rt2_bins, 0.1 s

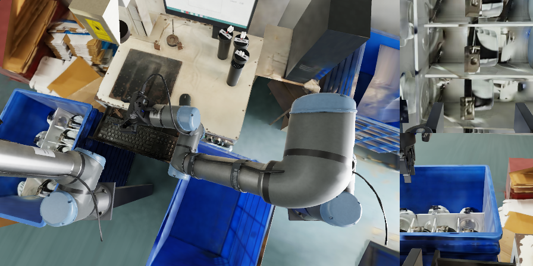R 341 306 241, 20 92 -34, 98 -21 1, 88. L 250 878 33, 0 -1 -100, -21 -98 1, 53. Camera 102 0 868, 24 0 -97, 0 -100 0

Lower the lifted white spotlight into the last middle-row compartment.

0 128 128 128 128 128 128 0 128 128 131 128 128 128 101
